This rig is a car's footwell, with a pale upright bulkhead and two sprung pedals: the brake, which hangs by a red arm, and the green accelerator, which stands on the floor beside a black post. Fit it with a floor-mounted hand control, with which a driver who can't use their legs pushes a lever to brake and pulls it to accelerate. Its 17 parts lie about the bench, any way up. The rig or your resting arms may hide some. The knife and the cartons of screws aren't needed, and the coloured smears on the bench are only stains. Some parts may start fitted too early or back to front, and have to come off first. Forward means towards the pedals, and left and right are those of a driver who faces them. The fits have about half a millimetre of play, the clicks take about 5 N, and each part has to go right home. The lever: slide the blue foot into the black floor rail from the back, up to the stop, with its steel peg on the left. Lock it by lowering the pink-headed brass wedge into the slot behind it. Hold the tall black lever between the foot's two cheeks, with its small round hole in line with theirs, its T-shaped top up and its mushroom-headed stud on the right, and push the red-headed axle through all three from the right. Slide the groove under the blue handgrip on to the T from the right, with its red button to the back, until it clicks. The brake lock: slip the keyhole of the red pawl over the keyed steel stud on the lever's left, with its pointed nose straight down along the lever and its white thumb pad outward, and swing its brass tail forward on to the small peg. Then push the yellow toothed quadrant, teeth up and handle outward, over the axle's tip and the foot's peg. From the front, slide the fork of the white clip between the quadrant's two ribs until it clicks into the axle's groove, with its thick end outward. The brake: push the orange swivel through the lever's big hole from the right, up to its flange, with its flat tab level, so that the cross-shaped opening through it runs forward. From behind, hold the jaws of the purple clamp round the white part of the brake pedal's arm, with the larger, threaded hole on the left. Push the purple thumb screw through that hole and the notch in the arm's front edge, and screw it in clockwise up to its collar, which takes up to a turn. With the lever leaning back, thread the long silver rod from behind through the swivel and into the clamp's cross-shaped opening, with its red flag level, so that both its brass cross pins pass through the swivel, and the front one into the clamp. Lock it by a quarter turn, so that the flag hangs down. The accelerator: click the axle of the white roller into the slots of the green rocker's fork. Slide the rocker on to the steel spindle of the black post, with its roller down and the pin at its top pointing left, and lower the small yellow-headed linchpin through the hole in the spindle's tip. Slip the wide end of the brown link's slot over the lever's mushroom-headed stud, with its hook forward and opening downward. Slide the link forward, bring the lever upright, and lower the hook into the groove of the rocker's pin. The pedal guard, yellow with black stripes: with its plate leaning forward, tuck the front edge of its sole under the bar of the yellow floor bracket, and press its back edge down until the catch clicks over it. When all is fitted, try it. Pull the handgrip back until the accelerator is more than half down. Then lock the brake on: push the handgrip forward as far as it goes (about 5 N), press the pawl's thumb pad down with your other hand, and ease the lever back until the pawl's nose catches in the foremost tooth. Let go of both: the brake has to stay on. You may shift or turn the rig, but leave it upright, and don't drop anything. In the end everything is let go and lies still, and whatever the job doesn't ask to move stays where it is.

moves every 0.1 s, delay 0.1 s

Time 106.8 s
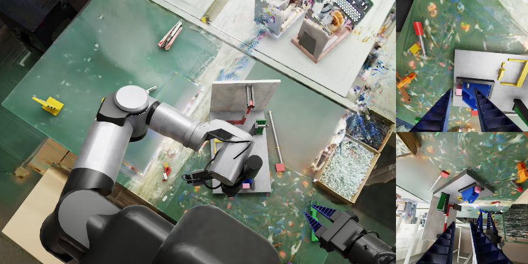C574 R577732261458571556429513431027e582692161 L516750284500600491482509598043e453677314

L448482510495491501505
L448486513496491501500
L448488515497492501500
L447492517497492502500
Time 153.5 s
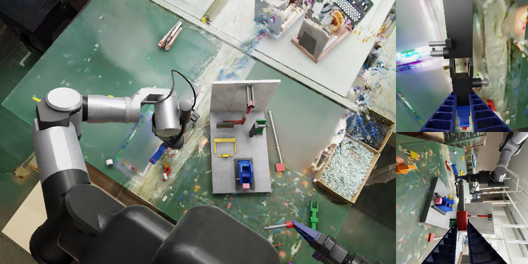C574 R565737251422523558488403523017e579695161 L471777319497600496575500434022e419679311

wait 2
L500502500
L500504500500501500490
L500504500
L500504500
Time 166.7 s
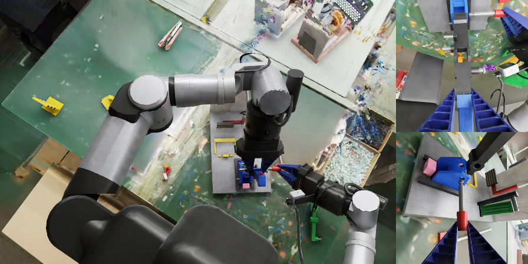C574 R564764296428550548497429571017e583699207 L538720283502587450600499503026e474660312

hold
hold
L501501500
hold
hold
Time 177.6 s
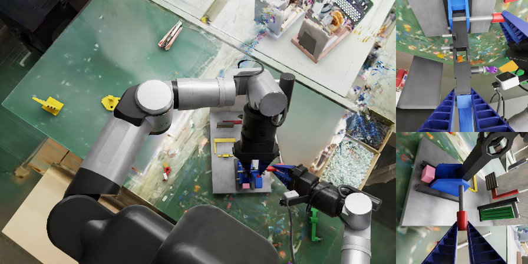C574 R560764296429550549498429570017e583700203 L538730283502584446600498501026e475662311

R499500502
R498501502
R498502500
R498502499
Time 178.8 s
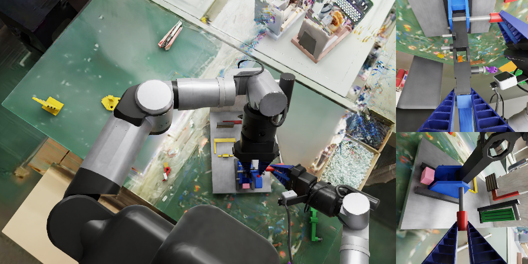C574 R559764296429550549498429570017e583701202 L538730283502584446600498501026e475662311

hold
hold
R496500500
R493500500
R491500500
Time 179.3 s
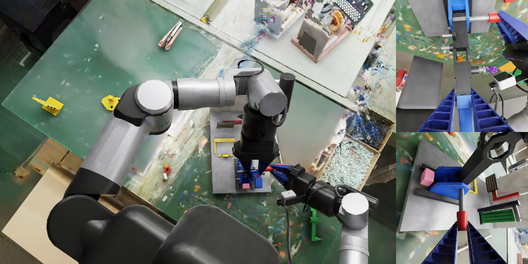C574 R557764296429550549498429570017e582701202 L538730283502584446600498501026e475662311

R491500500
R492500500
R492500500
R492500500
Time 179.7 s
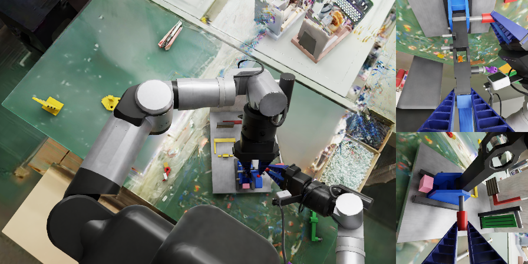C574 R554764296429550549498429570017e582702201 L538730283502584446600498501026e475662311

R491499500
R493500499
R497501499
R500500499
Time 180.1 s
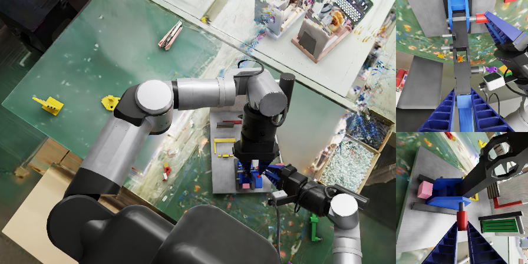C574 R551764296429550549498429570017e582702199 L538730283502584446600498501026e475662311

R499500498
R499499498
R499498499
R499498500
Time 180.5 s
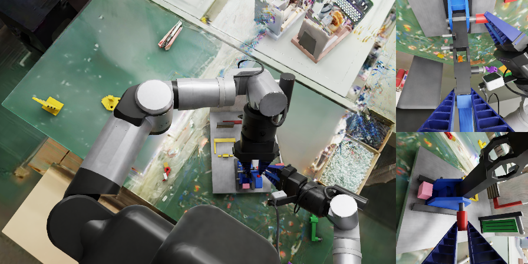C574 R551764296429550549498429570017e582702199 L538730283502584446600498501026e475662311

R499499502
R498500502
R498501501
R499501500
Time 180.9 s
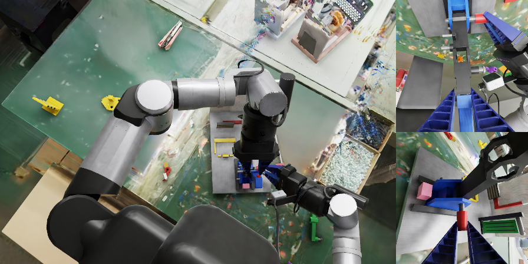C574 R551764296429550549498429570017e582702199 L538730283502584446600498501026e475662311

R500502498
R499500498
hold
R499500499
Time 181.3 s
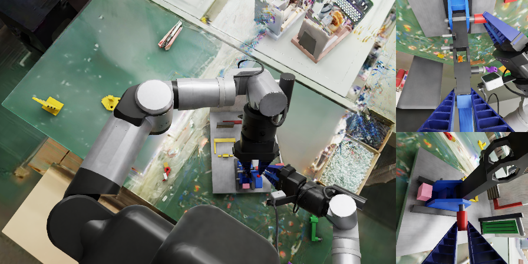C574 R551764296429550549498428570017e581703199 L538730283502584446600498501026e475662311

R498500499
R497500500
R497500500
hold
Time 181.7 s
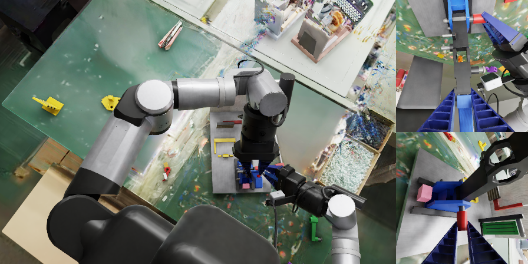C574 R550764296429550549498429570017e581703199 L538730283502584446600498501026e475662311

hold
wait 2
R498500500
R495500499
R494500499
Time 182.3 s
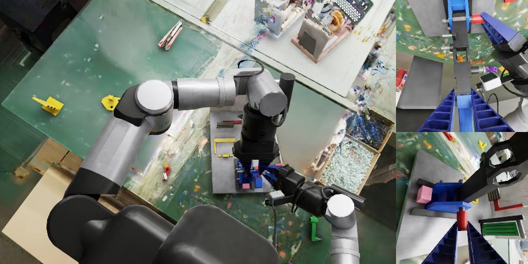C574 R549764296429550549498429570017e581703198 L538730283502584446600498501026e475662311

R495500500
R496500500
R497500500
R498500499
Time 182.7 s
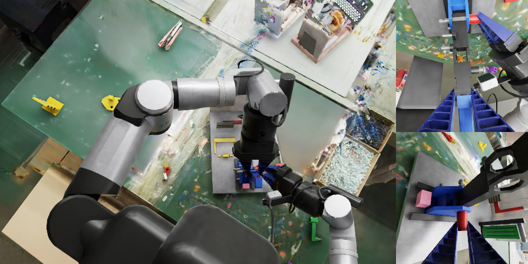C574 R548764296429550549498429570017e581703198 L538730283502584446600498501026e475662311

R498500499
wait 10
R499500500
R500500500
R500500500500500500521
R500500500500500500521
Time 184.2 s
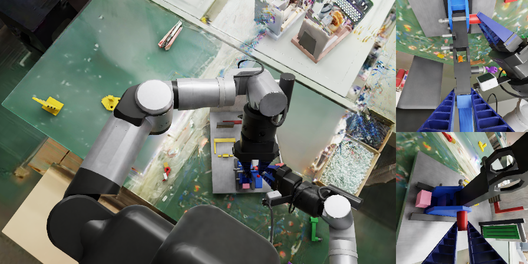C574 R547764296429550549498429570020e581703198 L538730283502584446600498501026e475662311

R500500500500500500516
hold
hold
hold
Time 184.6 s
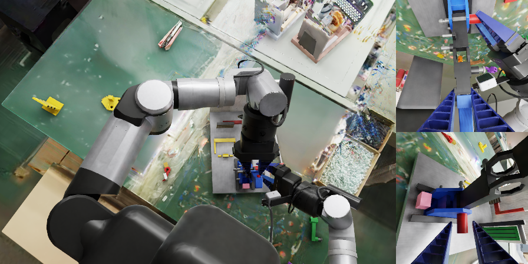C574 R547764295429550549498429570036e581703197 L538730283502584446600498501026e475662311

hold
R504498499
R507496497
R509494495
R510493494
R510493494
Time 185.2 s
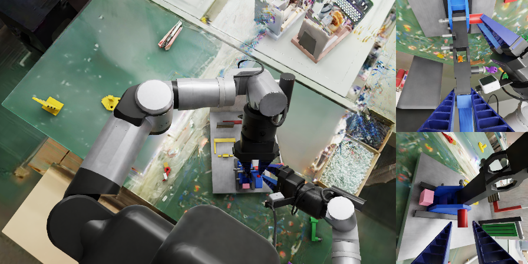C574 R550762293429550549498429570036e582702196 L538730283502584446600498501026e475662311

R508494495
R506495496
R505496497
R505497498
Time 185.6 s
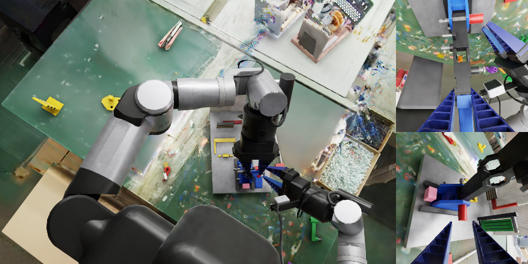C574 R553761292429550549498429570036e584701194 L538730283502584446600498501026e475662311

R504497498
R504497498
R502498499 L500500498501500500490
L500500496503500500490
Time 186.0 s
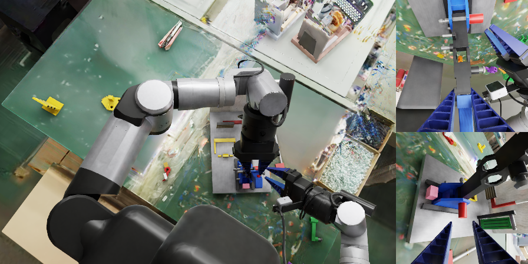C574 R554760291429550549498429570036e584700193 L538730283502584446600498501026e474662311

L500500496
hold
hold
hold
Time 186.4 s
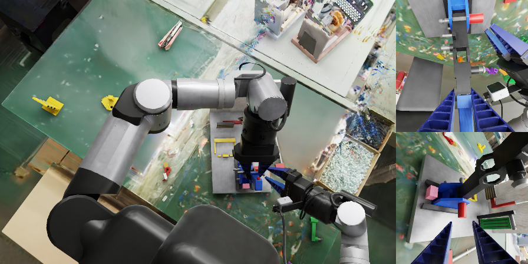C574 R554760291429550549498429570036e584700193 L538730282502585448600498501026e474662311

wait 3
L500500500500500500521
L500500500500500500521
L500500501500500500516
hold
hold
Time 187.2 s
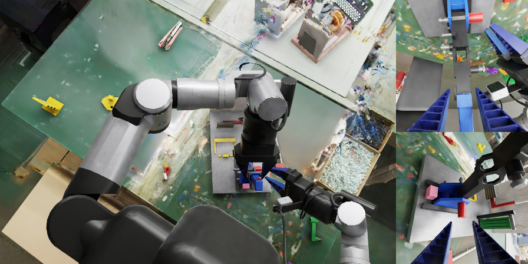C574 R554760291429550549498429570036e584700193 L539730282503585448600497501045e474662311

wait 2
L499497502
L499494504
L500490506
L500488507
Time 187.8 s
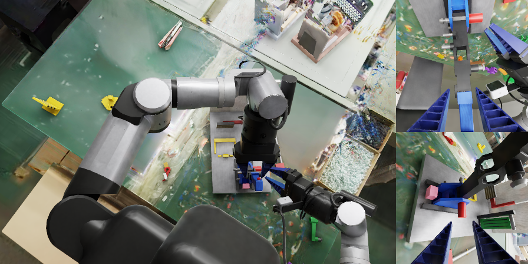C574 R554760291429550549498429570036e584700193 L538728283502585448600498501045e474660311

L500484510
L499482512
R497493502504496497500 L494482511498495502500
R493486504507492495500 L488484509495490504500
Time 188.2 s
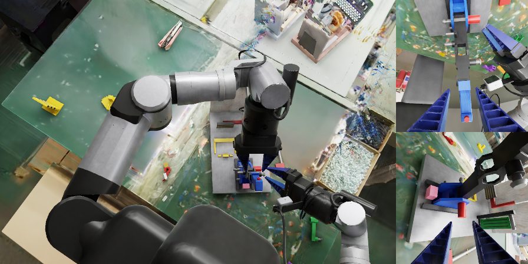C574 R553759291428550549496427568036e585700194 L537721287503585447600499504045e472658313

R488476507511486491505 L480483511492484506500
R486470508515482488505 L473481512490480508500
R484468507517480488505 L470483513489478508500
R484470506517480488500 L469486513488478508500
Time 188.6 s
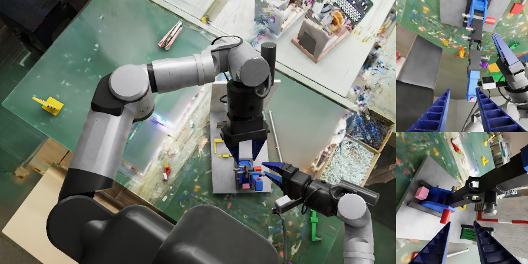C574 R548748294425552541469418549042e587697197 L528712292511577438595512531045e459656317

R485471505517480487500 L469491514488477509500
R485472504517480487500 L470493514488477509500
R485473502517480488500 L469498513488477509500
R485475501517480488500 L469501513488477509500
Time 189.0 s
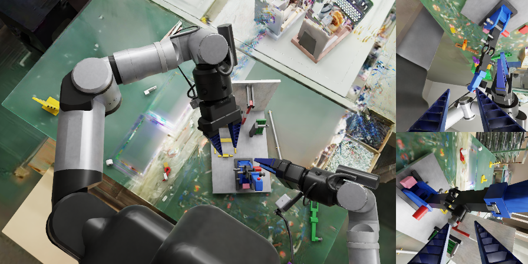C574 R541736295425557533444418515043e589693202 L515709299524568431576531557045e440656319

R486476500517479488500 L469506513488477509500
R486477499517479488500 L470509514488477509500
R487479498516480488500 L469514513487477510500
R487480496516479488500 L469517513487477510500
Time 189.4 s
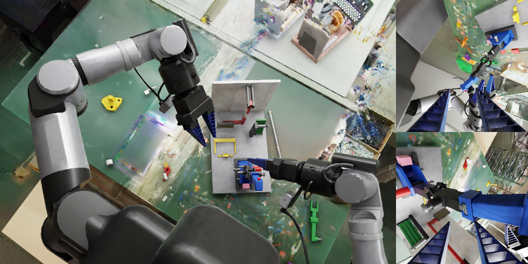C574 R536726295427564525432431476043e591689208 L503711305540560430549551571045e423656317

R489481496517479488500 L469522513488477510500
R490482496517479488500 L469525514488477509500
R490483494516479488500 L469528513488477509500
R491484494515479488500 L469531513488477510500
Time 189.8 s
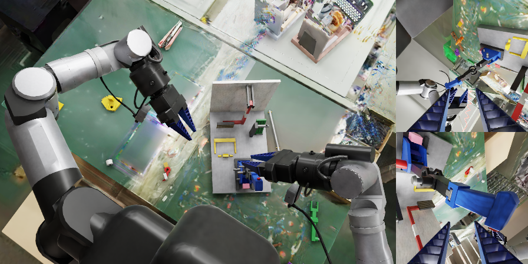C574 R532719293432571519434454440043e592685213 L491720311555554436516568572045e411657313

R492486493515478488500 L474529511490482508500
R493487493516478489500 L479526509492485507500
R493489493515478489500 L485521507494488505500
R494489493515478488500 L486518505495491504500
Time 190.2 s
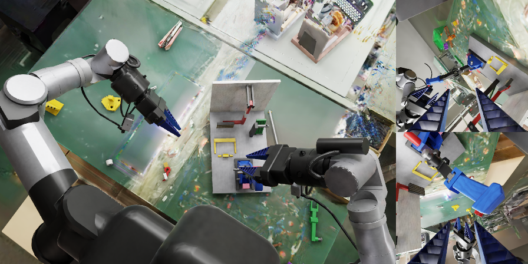C574 R529713289440578515452480414043e592680218 L483730315564553444493577564045e405659310

R495490493515478488500 L490514504496494503500
R496491492514478489500 L493512503497495502500e495509496
R497492492513477489500 L497507500498497501500e496508496
R498492492513477488500 L498503499
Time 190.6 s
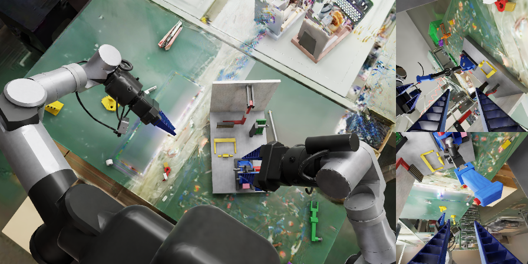C574 R527709286449585514483506402043e592676222 L480735317566552446487579560045e404661308

R500493492513477488500
R500494492513477488500
R501495493513477488500e504479505
R502496492512476488500e505476503
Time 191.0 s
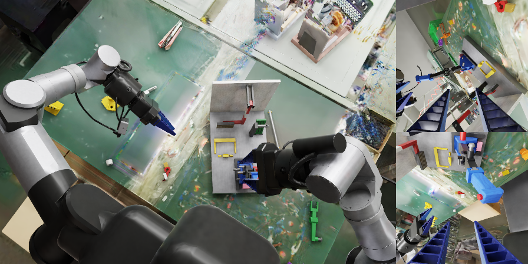C574 R527707283460590515520525405043e592670225 L480735317566552446487579560045e403662308

R505497492511477487500
R504497492511477487500
R505497494511476487500
R507497494510476487500e503477502
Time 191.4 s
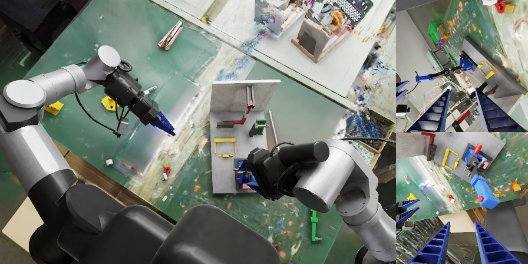C574 R529705279472594518556531424043e593663227 L480735317566552446487579560045e403662308

R507497494509476487500e504474500
R508498494509476486500
R509498494508476486500
R510498494508476486500
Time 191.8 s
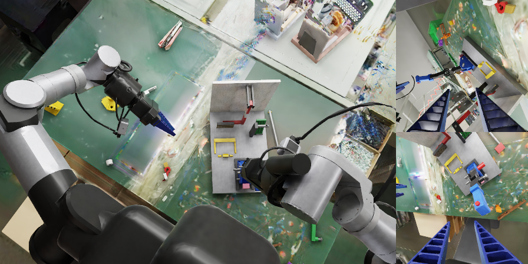C574 R533704277483596522585525454043e594655228 L480735317566552446487579560045e403662308

R510499495508477486500e502477498
R510499496507477486500e502474497
R509500497505481487500 Le498504498
R507501498504484490500 Le497505497
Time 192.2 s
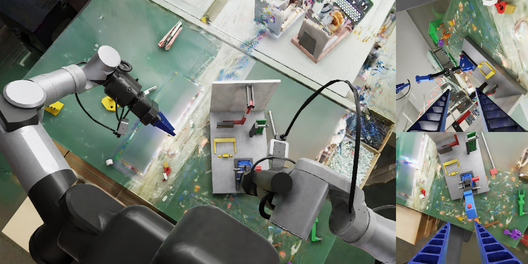C574 R537704275494596527598510485043e594648227 L480735317566553446486579560045e403662308

R506503499503488492500
R505505500503491494500e500487497
R503508501502493495500e501487497
R503510502501496496500
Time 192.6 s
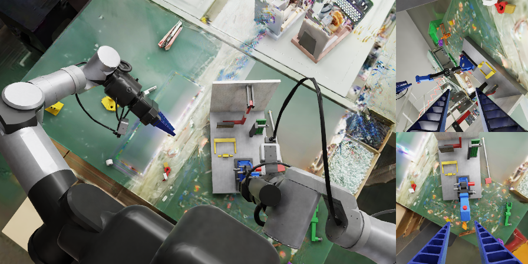C574 R539706275499595531600501500043e594646227 L480735317566552446486579560045e403663307

R501506502
R500502501
hold
hold
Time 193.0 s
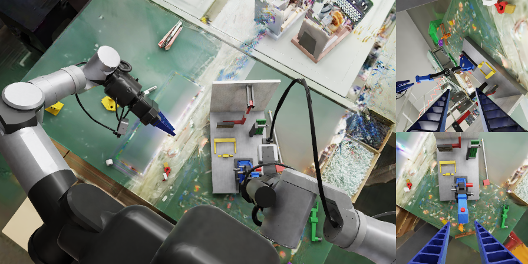C574 R539707275500595531600499502043e594646227 L480735317566552446486579560045e403663307

R500510504
R501519506501499501500
R500515503
R501513502
R500513504
